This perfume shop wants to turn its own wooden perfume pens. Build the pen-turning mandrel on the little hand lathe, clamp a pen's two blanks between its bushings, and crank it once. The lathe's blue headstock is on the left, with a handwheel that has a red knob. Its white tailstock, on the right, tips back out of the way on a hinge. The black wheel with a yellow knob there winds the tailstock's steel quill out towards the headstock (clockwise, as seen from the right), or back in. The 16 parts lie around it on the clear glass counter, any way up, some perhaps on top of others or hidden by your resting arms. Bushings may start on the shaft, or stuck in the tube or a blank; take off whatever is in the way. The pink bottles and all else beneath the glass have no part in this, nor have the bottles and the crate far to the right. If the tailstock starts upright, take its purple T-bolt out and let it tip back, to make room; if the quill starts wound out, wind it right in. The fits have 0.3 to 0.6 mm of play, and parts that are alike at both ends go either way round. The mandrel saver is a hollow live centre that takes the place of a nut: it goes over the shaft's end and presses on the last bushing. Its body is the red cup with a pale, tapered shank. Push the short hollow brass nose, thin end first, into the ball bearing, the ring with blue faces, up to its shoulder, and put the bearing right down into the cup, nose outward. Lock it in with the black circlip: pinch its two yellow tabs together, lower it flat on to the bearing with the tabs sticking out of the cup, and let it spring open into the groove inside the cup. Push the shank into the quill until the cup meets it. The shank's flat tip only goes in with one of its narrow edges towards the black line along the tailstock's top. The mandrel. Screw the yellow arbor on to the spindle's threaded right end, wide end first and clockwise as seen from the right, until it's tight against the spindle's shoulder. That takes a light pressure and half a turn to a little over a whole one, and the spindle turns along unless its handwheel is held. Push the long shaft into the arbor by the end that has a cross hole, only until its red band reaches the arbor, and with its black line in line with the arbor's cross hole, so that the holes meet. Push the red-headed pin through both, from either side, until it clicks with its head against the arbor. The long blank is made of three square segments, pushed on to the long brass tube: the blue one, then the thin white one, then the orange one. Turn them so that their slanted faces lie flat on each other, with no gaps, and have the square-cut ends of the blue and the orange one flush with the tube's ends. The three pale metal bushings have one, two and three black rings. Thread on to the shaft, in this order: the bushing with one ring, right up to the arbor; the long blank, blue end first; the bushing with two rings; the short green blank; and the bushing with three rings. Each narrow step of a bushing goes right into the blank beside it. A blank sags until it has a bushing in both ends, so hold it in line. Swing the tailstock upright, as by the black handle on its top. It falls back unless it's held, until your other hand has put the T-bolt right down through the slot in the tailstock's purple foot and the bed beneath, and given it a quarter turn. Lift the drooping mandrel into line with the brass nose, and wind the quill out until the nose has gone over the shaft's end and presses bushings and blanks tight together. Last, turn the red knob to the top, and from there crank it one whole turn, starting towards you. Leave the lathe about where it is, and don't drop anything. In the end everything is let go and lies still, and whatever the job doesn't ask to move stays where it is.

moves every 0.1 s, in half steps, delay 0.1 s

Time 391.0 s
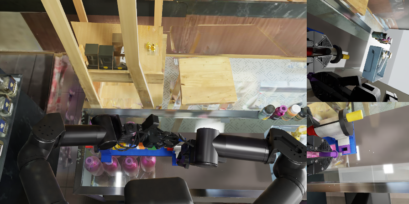C567 R534808311482598501490499400010e608712290 L531800330586551500513478403015e412716304

R516506511501486497491 L503494493
R507516503499492498491 L503494493
R504524500 L503494493
R502516496 L503494493
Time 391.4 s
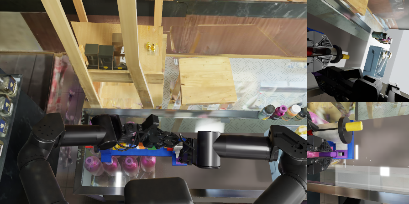C567 R536809314483599500500500400010e608707292 L531800330586551500513478403015e412716304

R501508494 L503494493
L503494493
L503494493
L503494493
L503494493
L503494493
L503494493
L503494493
L503494493
L503494493
L503494493
L503494493
R498502501501500502491 L503494493
R499506503 L503494493
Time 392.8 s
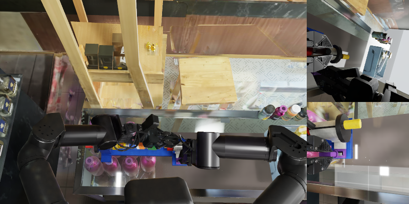C567 R536811314483599499500499400010e608708292 L531800330586551500513478403015e412716304

R501506502500502504491 L503494493
R503504501 L503494493
R504502500 L503494493
L503494493
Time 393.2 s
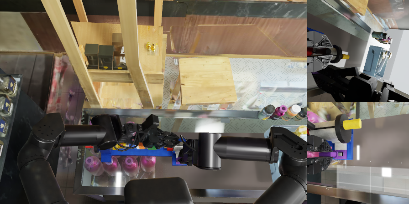C567 R535812314481598500500500400010e609708291 L531800330586551500513478403015e412716304

L503494493
L503494493
L503494493
L503494493
L503494493
L503494493
L503494493
L503494493
L503494493
L503494493
L503494493
R502500499 L503494493
R502504499 L503494493
R500506500 L503494493
R499508498 L503494493
R499510498 L503494493
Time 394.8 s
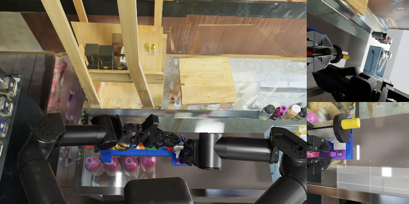C567 R536812314481598500499500400010e609708290 L531800330586551500513478403015e412716304

R499510498 L503494493
R499506498 L503494493
L503494493
L503494493
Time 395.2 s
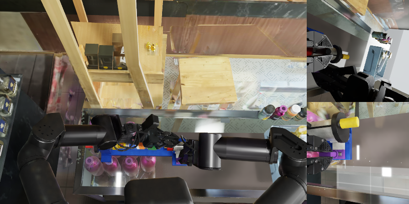C567 R536814314481598500499500400010e609709290 L531800330586551500513478403015e412716304

L503494493
L503494493
L503494493
L503494493
L503494493
L503494493
L503494493
L503494493
L503494493
L503494493
R499508498502498499491 L503494493
R499514498 L503494493
R499520498 L503494493
R499520498 L503494493
R499518498 L503494493
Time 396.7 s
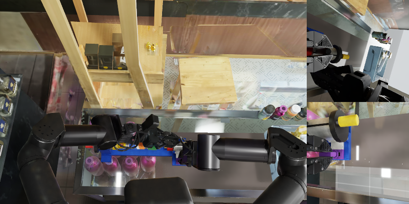C567 R536817314481598501500501400010e608710291 L531800330586551500513478403015e412716304

R499516498 L503494493
R502510499 L503494493
R501508497 L502494496
R501508497 L502494496
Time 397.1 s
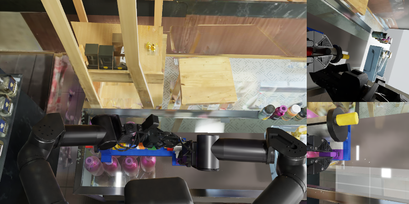C567 R535818314481598501500501400010e607711291 L531800330586550500513478403015e412716304

R502506496 L502494496
R503506498 L502494496
R503506498 L502494496
R502506496 L502494496
R502506496 L502494496
R503506498 L502494496
R503506498 L502494496
R502506496 L502494496
R502506496 L502494496
R503506498 L502494496
R503506498500508500491 L502494496
R501506497500516500491 L502494496
R501506497500528500491 L502494496
R501504497500538500491 L502496496
R499504498498546501491 L502494496
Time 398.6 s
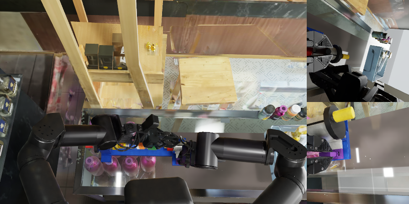C567 R535818314482598504486502401010e607715290 L531800330586550500513478403015e412716304

R499504498498550501491 L502494496
R498504497498552501491 L502494496
R496504498498552501491 L502494496
R498504497498552501491e503522482 L502494496
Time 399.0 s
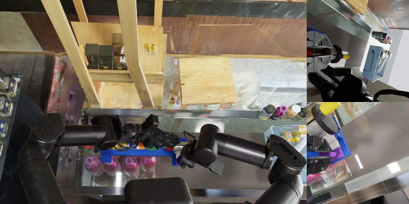C567 R535818314484598511452502412010e607723285 L531800330586550500513478403015e412716304

R498504497498552501491e505516482 L502494496
R498504497498552501491 L502494496
R498504497498552501491 L502494496
R498504497498552501491 L502496496
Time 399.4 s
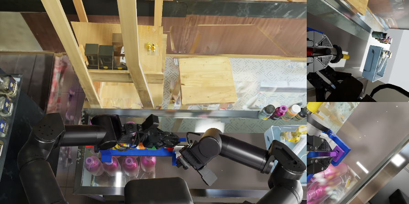C567 R535818314489598516423502436010e608727282 L531800330586550500513478403015e412716304

R500504496498552501491 L502494496
R500504496498552501491 L502494496
R500504496498552501491 L502494496
R501504494500546500491 L502494496
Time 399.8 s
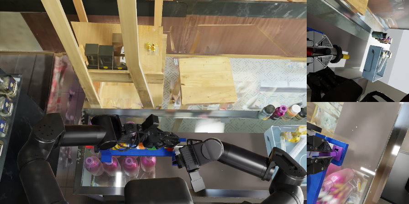C567 R535818314495598518405501470010e610731277 L531800330586550500513478403015e412716304

R501504494500542500491e500530469 L502494496
R501504494498532501491e497526473 L502496496
R501504494498522501491 L502496496
R501504494500512500491 L502494496
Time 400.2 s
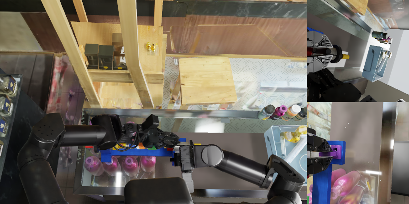C567 R534818314500598519400501496010e610735272 L531800330586550500513478403015e412716304

R502504496 L502494496
R502504496 L502494496
R502504496 L502494496
R502504496 L502494496
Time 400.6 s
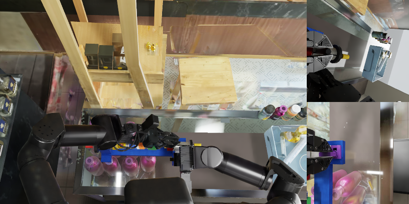C567 R534818314501598520400501500010e610736271 L531800330586550500513478403015e412716304

R502504496 L502496496
R502504496 L502496496
R502504496 L502494496
R502504496 L502494496
R502504496 L502494496
R502504496 L502494496
R502504496 L502496496
R502504496 L502496496
R505504497 L502494496
R508502497 L502494496
R511502498 L502496496
R511502498 L502494496
R509502499 L502494496
R507502500 L502494496
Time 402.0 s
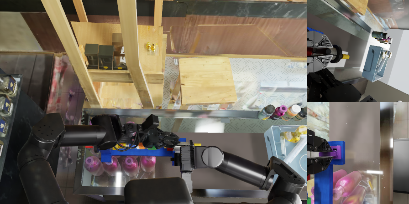C567 R535818314500598520400500500010e610736271 L531800330586550500513478403015e412716304

R506502498 L502496496
R506502498 L502496496
R506502498 L502494496
R506502498 L502494496
R506502498 L502494496
R506502498 L502494496
R506502498 L502494496
R504502500 L502496496
R504502500 L502496496
R504502500 L502494496
R503502498 L502494496
L502494496
L502496496
L502496496
L502494496
L502494496
L502494496
L502494496
R504502500 L502496496
R506502498 L502496496
R506502498 L502494496
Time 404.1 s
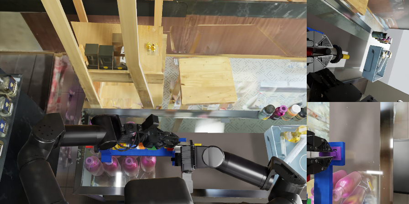C567 R536818314500598520400500500010e610736271 L531800330586550500513478403015e412716304

R504502500 L502494496
L502494496
L502494496
L502494496
L502494496
L502496496
L502496496
L502494496
L502494496
L502494496
L502494496
L502494496
R502502499500500500514 L502496496500502500514
R500502500500500500512 L501498497500500500512
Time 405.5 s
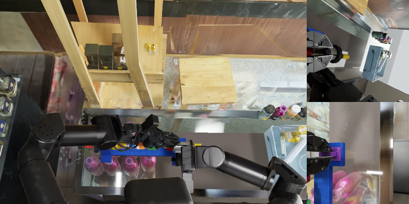C567 R536818314500598519400500500010e611735271 L531800330586550500513477403016e412716304

R500500500500500500510 L502498499500500500510
R495496503 L498500504
R495496503 L499500506
R493496504 L499500506
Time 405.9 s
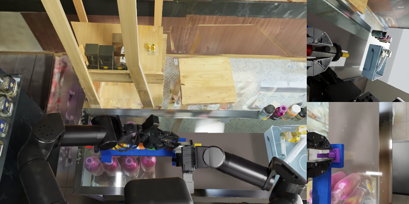C567 R537819314501598519400501500020e611735270 L532799329587550499512477403026e412716304

R493496504 L498500504
R495496503 L498500504
R495496503 L498500504
R493496504 L499502506
R493496504 L499502506
R493496504 L498500504
R493496504 L499500506
R493496504 L499500506
R495496503 L499500506
R497496502 L499500506
R497496502 L499500506
R497498502 L499502503
R498498504
R499498503
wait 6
R499484498 L487492499
R500470496 L476484499
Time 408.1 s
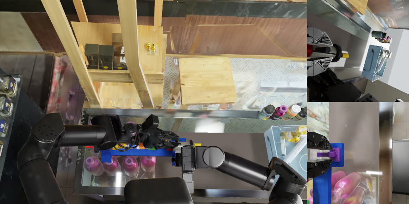C567 R536818313501598519400501500020e611735270 L531799329586550499512477403026e411715303

R500454493 L461476501
R501448494 L451472500
R504450500499508506500 L449482501502502503500
R509454504497516511500 L451494500504504507500
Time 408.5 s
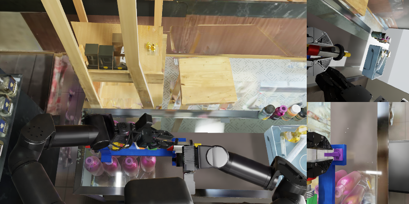C567 R536809312500598518400500501020e613732270 L524796329586551499512478403026e405712301

R518454510495528518507 L447510498510508512508
R522452512492534524507 L439520496513510518508
R530450517493538526510 L430528497516510521512
R532450517490542525507 L422532497518512522508
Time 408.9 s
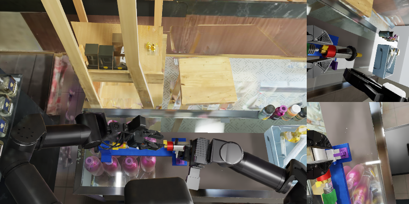C567 R539800314488598515403485521026e620725265 L512799328581559498508486401033e400707299

R531462516489540524507 L428528498517512520510
R527470516491536523500 L437524497513508518507
R526484512488534522500 L456516497510506512506
R529492512485536521500 L467512497508504509500
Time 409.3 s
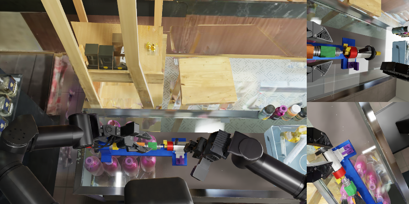C567 R543792317476596513415472545033e626716258 L500805328572569499502497400043e397703297

R534500516478542526500 L483504499503502505500
R538504519475546528500e512482474 L494500499
R542508521472546527500
R538508519469546526500
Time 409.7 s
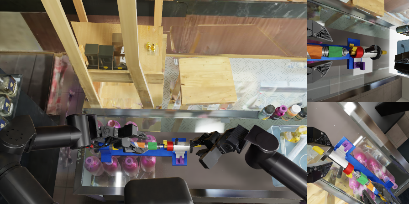C567 R548790320460591509438466570034e629711253 L496806327569572501500501400045e395702296

R537514517468542525500
R535520518470538524500
R534530516467538523500
R530536517464538525500
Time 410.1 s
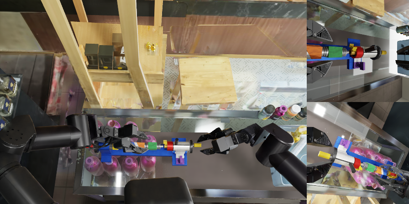C567 R554792324445583504469475592034e630710251 L496806328569572501500500400045e395702296

R527536513466532521500
R523532509471526518500
R516524507481520514500
R512520504485514510500
